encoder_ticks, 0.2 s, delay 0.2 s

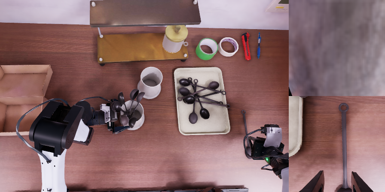R joints -62 88 44 -28 -30 -55, 217 -471 71, 57 0 -82, -2 -100 -2, 33. L joints -13 138 38 88 73 11, 313 16 51, 8 -100 -5, -100 -8 0, 84. Camera 150 2 864, 29 -5 -96, -1 -100 5
1341,3053,2549,1733,1707,1420,33,1900,3614,2482,3053,2879,2172,84

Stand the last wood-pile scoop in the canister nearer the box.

1335,3067,2577,1721,1708,1404,32,1902,3604,2481,3034,2875,2177,70
